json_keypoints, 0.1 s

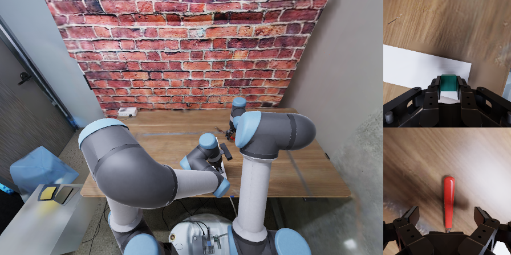R 670 -213 26, 0 0 -100, -68 73 0, 85. L 393 -74 62, 7 -25 -96, -97 -26 0, 23. Camera -92 64 895, 70 0 -71, -3 -100 -3
{"right": {"points": [669.9, -212.7, 145.5, 705.6, -251.2, 25.6, 634.5, -174.3, 25.4]}, "left": {"points": [385.0, -43.4, 177.6, 372.7, -79.4, 61.8, 414.0, -68.3, 61.9]}}

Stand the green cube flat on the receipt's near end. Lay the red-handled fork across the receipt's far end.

{"right": {"points": [668.2, -210.2, 140.8, 690.1, -234.2, 20.9, 646.7, -186.4, 20.8]}, "left": {"points": [385.1, -43.1, 177.6, 383.6, -76.2, 61.8, 403.3, -71.0, 61.9]}}
